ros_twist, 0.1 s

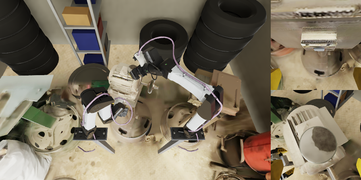R 325 9 1437, 49 52 -70, 71 -71 -3, 94. L 215 144 1118, 69 -17 -70, -29 -96 -5, 94. Camera -199 35 2120, 48 -1 -87, -1 -100 1

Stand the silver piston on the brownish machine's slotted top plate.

right_twist: {linear: {x: 0.042, y: 0.042, z: -0.064}, angular: {x: 0.00, y: 0.00, z: 0.00}}
right_gripper: {position: 0.094}
left_twist: {linear: {x: 0.000, y: 0.000, z: 0.000}, angular: {x: 0.00, y: 0.00, z: 0.00}}
left_gripper: {position: 0.094}
